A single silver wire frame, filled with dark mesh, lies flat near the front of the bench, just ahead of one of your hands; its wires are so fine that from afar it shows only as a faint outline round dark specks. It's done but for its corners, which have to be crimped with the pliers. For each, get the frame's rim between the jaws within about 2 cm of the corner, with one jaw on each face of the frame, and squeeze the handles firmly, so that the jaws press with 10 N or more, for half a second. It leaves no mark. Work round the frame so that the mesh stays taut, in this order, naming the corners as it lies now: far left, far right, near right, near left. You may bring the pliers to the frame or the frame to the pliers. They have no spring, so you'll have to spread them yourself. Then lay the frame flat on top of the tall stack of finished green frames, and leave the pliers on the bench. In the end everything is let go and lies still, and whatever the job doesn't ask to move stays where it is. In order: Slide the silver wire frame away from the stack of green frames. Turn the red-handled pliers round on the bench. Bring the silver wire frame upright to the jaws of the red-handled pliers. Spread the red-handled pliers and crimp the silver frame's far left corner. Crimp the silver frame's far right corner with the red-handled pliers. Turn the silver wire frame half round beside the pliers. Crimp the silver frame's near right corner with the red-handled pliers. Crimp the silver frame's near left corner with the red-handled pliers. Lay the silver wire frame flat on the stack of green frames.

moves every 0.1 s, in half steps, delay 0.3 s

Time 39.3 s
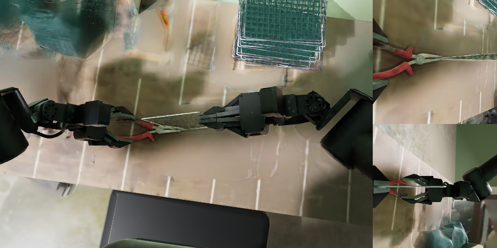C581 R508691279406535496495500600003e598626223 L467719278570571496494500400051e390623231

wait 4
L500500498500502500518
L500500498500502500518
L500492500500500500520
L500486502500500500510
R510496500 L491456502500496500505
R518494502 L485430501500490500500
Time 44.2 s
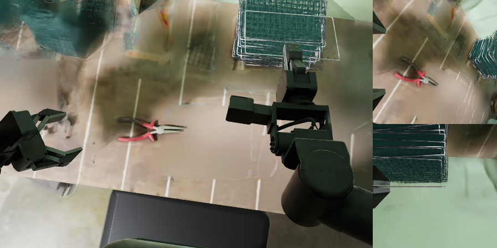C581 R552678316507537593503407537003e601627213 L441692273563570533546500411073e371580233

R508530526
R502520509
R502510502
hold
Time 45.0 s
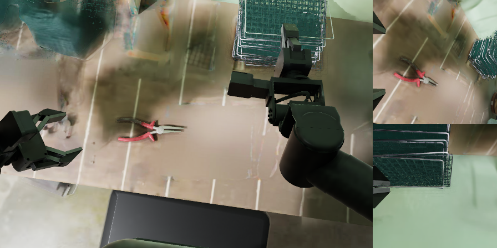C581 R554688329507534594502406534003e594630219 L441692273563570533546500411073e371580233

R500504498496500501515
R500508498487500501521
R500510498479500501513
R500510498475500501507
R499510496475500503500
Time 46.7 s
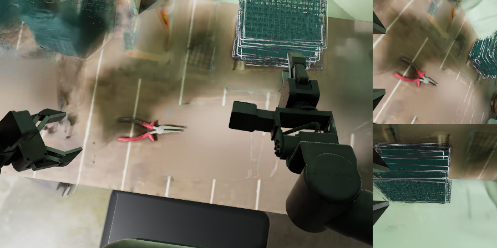C581 R553681304507553584505415553042e605625212 L441692273563570533546500411073e371580233

R499502494e495508485
R499506494
R500504498
hold
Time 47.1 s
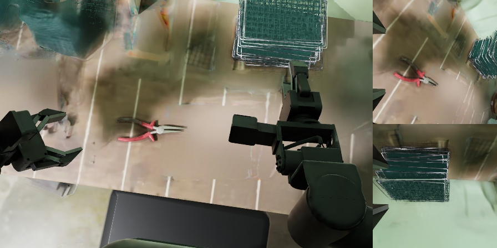C581 R552678301506553585504415553049e606624209 L441692273563570533546500411073e371580233

hold
hold
hold
hold
hold
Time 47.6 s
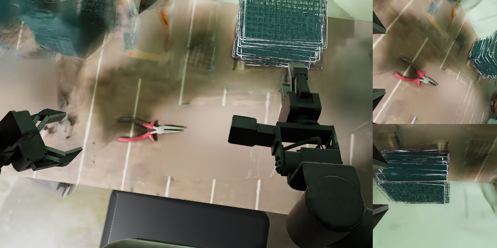C581 R552679300507553584504415553050e606625208 L441692273563570533546500411073e371580233

hold
hold
hold
hold
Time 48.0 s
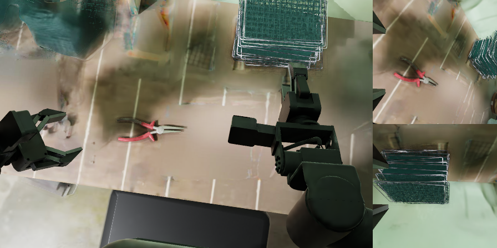C581 R552679300507554584504416553050e606625208 L441692273563570533546500411073e371580233

hold
hold
hold
hold
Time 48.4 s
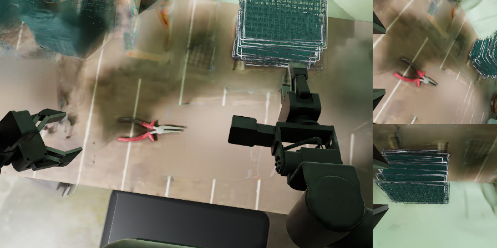C581 R552679300507554584504416553050e606625208 L441692273563570533546500411073e371580233

hold
hold
hold
hold
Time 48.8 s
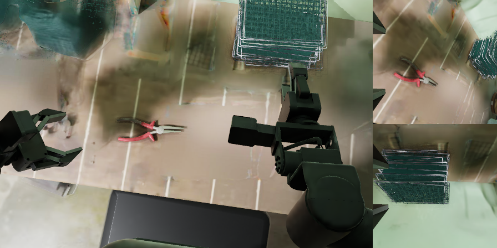C581 R552679300507554584504416553050e606625208 L441692273563570533546500411073e371580233

done
